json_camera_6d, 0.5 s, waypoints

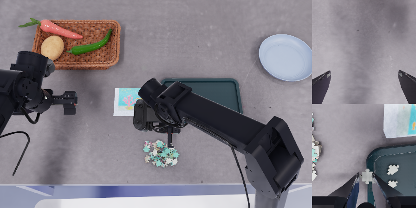R 44 54 864, 4 23 97, 3 -97 23, 16. L -285 11 769, -2 19 98, 100 -1 2, 87. Camera 848, 1 -41 -91
{"right": {"position": [0.044, 0.054, 0.864], "rotation": [-0.999, -0.023, 0.046, 0.033, -0.972, 0.232], "gripper": 0.016}, "left": {"position": [-0.285, 0.011, 0.769], "rotation": [-0.011, -0.982, 0.188, 1.000, -0.007, 0.021], "gripper": 0.087}}

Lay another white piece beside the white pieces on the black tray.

{"right": {"position": [0.051, 0.013, 0.890], "rotation": [-0.997, -0.059, 0.046, 0.071, -0.943, 0.326], "gripper": 0.015}, "left": {"position": [-0.285, 0.011, 0.769], "rotation": [-0.011, -0.982, 0.188, 1.000, -0.007, 0.022], "gripper": 0.088}}
